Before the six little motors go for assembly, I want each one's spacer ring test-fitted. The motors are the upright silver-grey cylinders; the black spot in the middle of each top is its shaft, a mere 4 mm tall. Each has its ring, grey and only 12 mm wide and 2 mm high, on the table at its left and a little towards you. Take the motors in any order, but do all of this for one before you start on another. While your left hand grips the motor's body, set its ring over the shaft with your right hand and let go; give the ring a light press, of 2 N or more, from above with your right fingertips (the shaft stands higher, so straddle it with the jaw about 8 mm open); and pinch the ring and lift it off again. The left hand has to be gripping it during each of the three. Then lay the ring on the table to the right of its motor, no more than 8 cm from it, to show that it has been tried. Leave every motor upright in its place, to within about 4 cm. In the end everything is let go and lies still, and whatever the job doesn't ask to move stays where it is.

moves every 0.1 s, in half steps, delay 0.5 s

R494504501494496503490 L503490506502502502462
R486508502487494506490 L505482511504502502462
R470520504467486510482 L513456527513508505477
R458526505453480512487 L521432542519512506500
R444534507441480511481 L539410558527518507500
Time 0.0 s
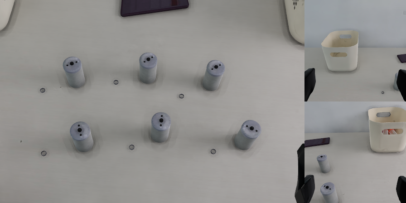C564 R571631294497526596599510500099 L424612296504510599600505495100

R438540507432480508486 L551398571529522509500
R446540504438484501480 L572418580523528511500
R457526507457494495487 L555446556517520508500
R457528511460498485494 L565464557511524509500
R446530520463500476486 L584490563503530510500
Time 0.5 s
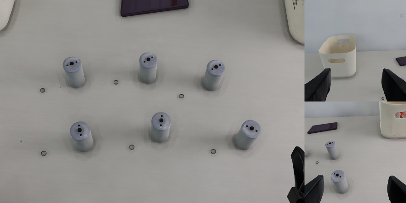C564 R565635294487544589598516506074 L426608300508506599599508491063

R437532528464500470486 L609506572497540512500
R432544538476502469482 L626524564495546511500
R431554548484502470488 L633536553493548509500
R443574559489504479494 L635550538491550505500
R449588566492502487500 L636558528488550503500
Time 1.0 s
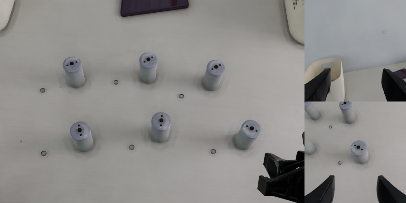C564 R554643294480574564598519510048 L437597314524498597596517477063

R460590555492498497500 L634568512484550502500
R469584544490498503500 L635570500484550500500
R479562529490498503500 L629578487482550498500
R486544520492498503500 L628584477479552496500
R491522513 L618586462479550496500
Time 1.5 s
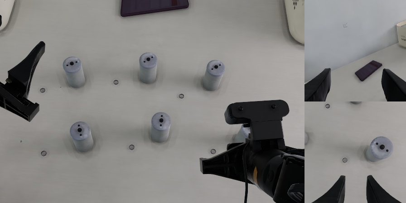C564 R541655302497587549600499507027 L462608326552510585582522447063

R497508510 L611586453477548495500
R499500508 L591574451479542494500
R499500508 L575562453481534494500
R499500508 L552540464485524494500
R499500508 L537524475489516493500
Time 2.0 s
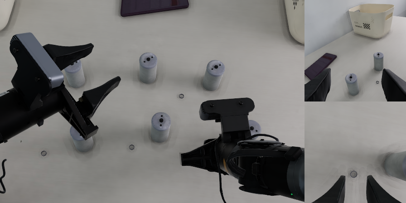C564 R536670308497591542600500508027 L488627325577523559558514419063

R499500506 L523508487495510495500
L515498494497506494500
L512494497
L510492499
L508494499
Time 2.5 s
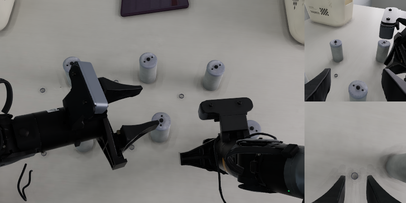C564 R536670308496591542600500508027 L503642316589529535536501407063

L508494499
L506496499
L504496500
hold
hold
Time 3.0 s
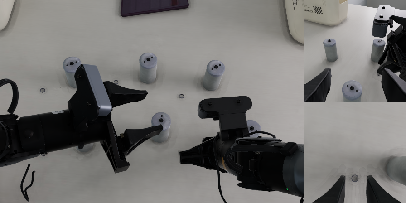C564 R536670309496591542600500508027 L504643315590529532534499406063

hold
hold
R498512502
R496526504502500500500
R496528502
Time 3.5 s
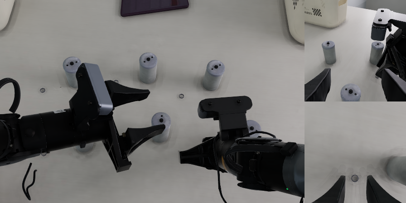C564 R536670309496591542600500508027 L505643315591528531533498406063

R498524500
R503522492
R505522487
R506518485
R506514485
R506510485
R505508487
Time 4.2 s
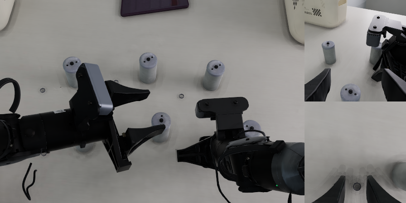C564 R535674311496590544600501507027 L505643315591528531533498406063

R505506487
R507506487
R507508487
R507508487
R507506489498498496484
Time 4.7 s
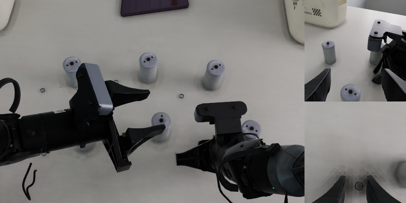C564 R534676310495590544600502508027 L505643315591528531533498406063

R507506489498498496484
R509506491498498496492
R509506495
R510504497
R510504497
R508492501
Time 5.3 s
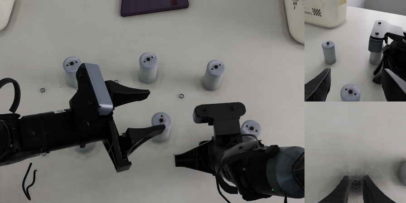C564 R533676310494590544600502509015 L505643315591528531533498406063

R509480507
R505468507
R501456510
R496450515506502501500
R492450519506502503500
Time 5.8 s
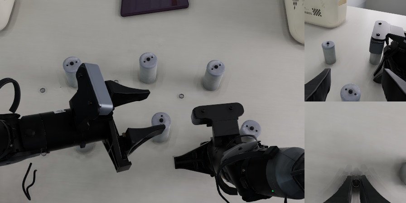C564 R533676309494590544599501511012 L505643315591528531533498406063

R488458521509504505500
R485466524509502505500
R485472524509502505500
R485472524509502505500
R483474524509500505500
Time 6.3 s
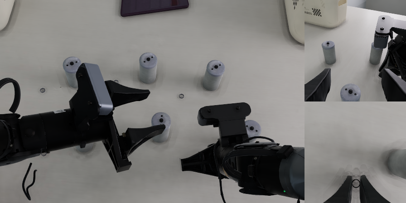C564 R537673307497592540599499510012 L505643315591528531533498406063

R483474524509500505500
R486478520507500505500
R493486511
R498494504
hold
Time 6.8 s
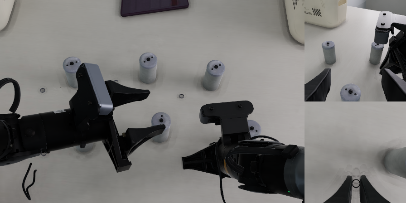C564 R537671307498592540600499509012 L505643315591528531533498406063

hold
hold
R502490500500496500500
R504478500500490500500
R514454500500474498500
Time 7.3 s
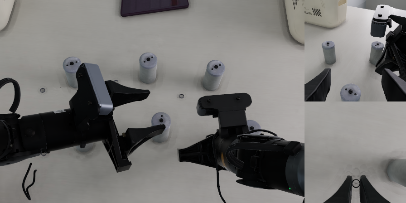C564 R535668309495590543600501509012 L505643315591528531533498406063

R520438500500462498500
R516450498500466498500
R520462498500462498500 L514504498
R520472500500464498500 L514504498
R528466501500452498500 L524508499
R522468501500456500500 L516510502
R532474500500448500500 L552518500
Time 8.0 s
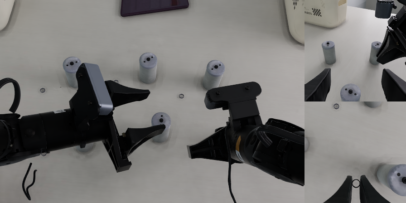C564 R538661310491590542598500522012 L505643315591528531533498406063

R526482501502456502500 L542518501
R539486504502442500500 L570524498
R543490505502442500500 L600534498500494502500
R545494505502438500500 L636544494
R532502500500454500500 L628550495
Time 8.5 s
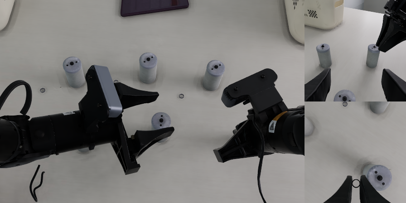C564 R544654310481591537589500546012 L510643314592527530532498405063

R520506500500468502500 L606554496498496502500
R508506499498482502500 L566546500
R502506500498492502500 L541538503
R500506500 L517524506
R498506500 L507514505
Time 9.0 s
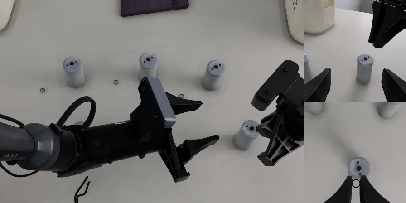C564 R553651311469591528566499576012 L530648312592526530532498405063

R498508500 L500510504
R498508500 L498508502
R498506500 L498508502
L498508502
L498506502
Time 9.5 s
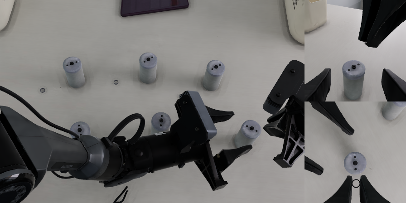C564 R555651311465590526557498582012 L543655311592526531532498405063

L498504502
hold
hold
hold
L511510505
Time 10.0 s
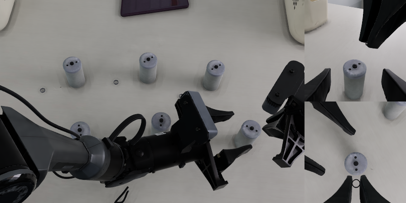C564 R555651311465590525557500582012 L543656311591527531533498406063

L521522508
R489508507 L540544515
R476514517 L553560520
R472522521 L547554519
R477524525 L536542514500498500500
R488518521 L519520506
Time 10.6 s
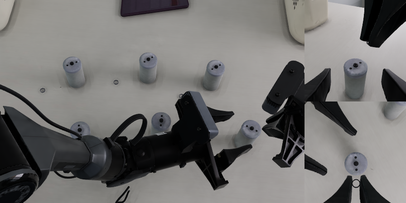C564 R555652311465590525557500582012 L544657312591527532533498406062

R496512515 L508504503
R499508508 L500496500
R500506504 L496494500
R502504502 L496498500502500500463
R502504500 L496500500502500500463
